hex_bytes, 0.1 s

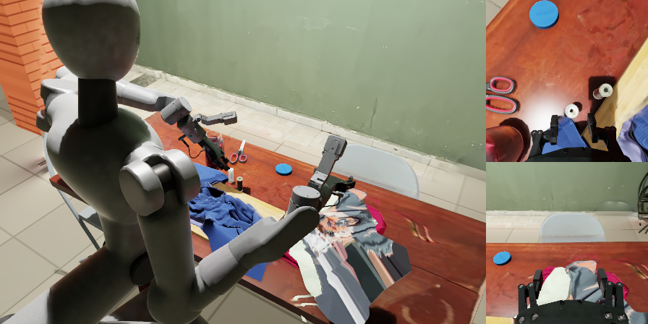R 245 652 826, 47 30 83, 87 1 -50, 70. L -65 809 1099, 59 81 4, 8 -1 -100, 38. Camera 891, 0 59 81, 100 0 0

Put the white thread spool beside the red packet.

8008008008008008000007FC80480780080080076A
